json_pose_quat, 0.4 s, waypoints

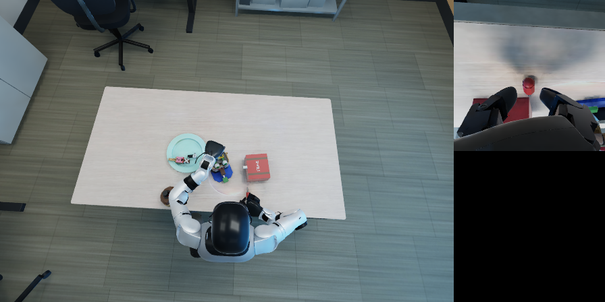R 179 -107 33, 68 7 -73, -10 100 0, 28, tips -9 64 130, -10 98 129, -47 41 57. L 361 73 165, 0 -1 -100, 86 -51 1, 13, tips 2 73 121, 1 93 126, 45 46 56. Camera 65 16 1132, 32 1 -95, 8 -100 1
{"right": {"position": [0.179, -0.107, 0.033], "rotation": [0.367, -0.044, 0.929, 0.018], "gripper": 0.028, "thumb": [-0.009, 0.064, 0.130], "index": [-0.010, 0.098, 0.129], "middle": [-0.047, 0.041, 0.057]}, "left": {"position": [0.361, 0.073, 0.165], "rotation": [0.005, 0.869, 0.495, -0.002], "gripper": 0.013, "thumb": [0.002, 0.073, 0.121], "index": [0.001, 0.093, 0.126], "middle": [0.045, 0.046, 0.056]}}

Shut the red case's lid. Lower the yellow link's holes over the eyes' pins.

{"right": {"rotation": [0.368, -0.045, 0.929, 0.019], "gripper": 0.035}, "left": {"position": [0.362, 0.072, 0.165], "rotation": [0.004, 0.869, 0.495, -0.001], "gripper": 0.000, "index": [0.001, 0.094, 0.126]}}
